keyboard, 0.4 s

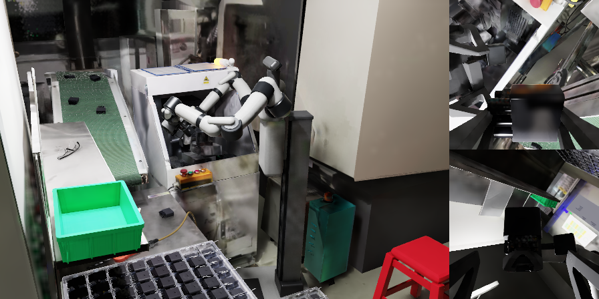R -226 561 1886, -34 1 -94, 81 50 -29, 82. L -248 556 1819, -15 66 74, -57 55 -61, 53. Camera 918, 0 34 94, 100 0 0

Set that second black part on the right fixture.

R> r1 w1 L> x10
